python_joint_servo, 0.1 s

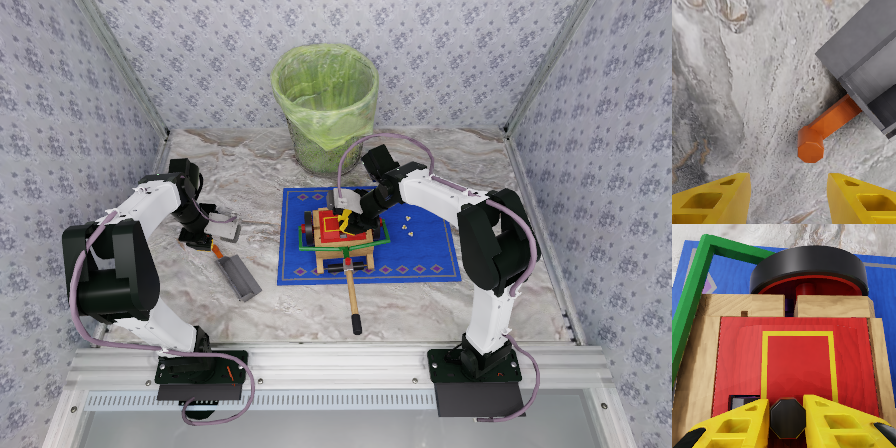R joints 28 112 79 -38 -36 -61, 330 -18 95, -4 65 -76, 100 9 3, 17. L joints 5 96 64 -53 4 102, 308 325 68, 8 -5 -100, -99 12 -9, 37. Camera -112 -2 853, 50 0 -87, 0 -100 -1
right.servo_j([0.483, 1.949, 1.379, -0.659, -0.636, -1.068])
right.gripper.move(0.017)
left.servo_j([0.091, 1.679, 1.109, -0.919, 0.066, 1.788])
left.gripper.move(0.037)

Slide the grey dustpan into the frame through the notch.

right.servo_j([0.475, 1.946, 1.378, -0.664, -0.628, -1.060])
right.gripper.move(0.000)
left.servo_j([0.087, 1.711, 1.111, -0.956, 0.026, 1.786])
left.gripper.move(0.038)
